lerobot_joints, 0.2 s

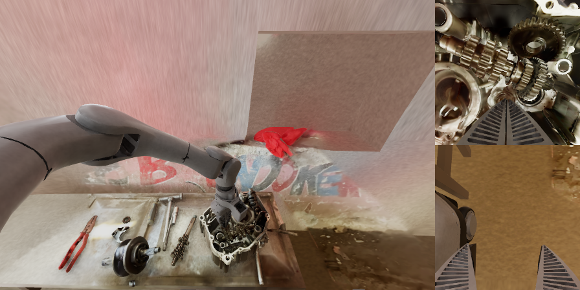R joints -94 -19 20 -119 8 -71 20, 150 -410 -120, 14 0 -99, -1 -100 0, 119. L joints -38 16 120 -92 -12 24 -56, 439 -7 56, -1 0 -100, -64 77 0, 0. Base. Camera 42 23 721, 84 0 -54, 0 -100 0
{"right_j1.pos": -94.2, "right_j2.pos": -19.2, "right_j3.pos": 19.7, "right_j4.pos": -119.4, "right_j5.pos": 7.9, "right_j6.pos": -70.9, "right_j7.pos": 19.7, "right_grip.pos": 99, "left_j1.pos": -37.8, "left_j2.pos": 15.9, "left_j3.pos": 119.8, "left_j4.pos": -92.2, "left_j5.pos": -11.5, "left_j6.pos": 23.7, "left_j7.pos": -56.5, "left_grip.pos": 0, "forward.pos": 0.0, "left.pos": 0.0, "turn_left.pos": 0.0}

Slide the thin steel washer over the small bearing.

{"right_j1.pos": -94.2, "right_j2.pos": -19.2, "right_j3.pos": 19.7, "right_j4.pos": -119.4, "right_j5.pos": 7.9, "right_j6.pos": -70.9, "right_j7.pos": 19.7, "right_grip.pos": 99, "left_j1.pos": -37.4, "left_j2.pos": 15.9, "left_j3.pos": 119.7, "left_j4.pos": -92.0, "left_j5.pos": -11.6, "left_j6.pos": 23.2, "left_j7.pos": -56.2, "left_grip.pos": 0, "forward.pos": 0.0, "left.pos": 0.0, "turn_left.pos": -0.1}
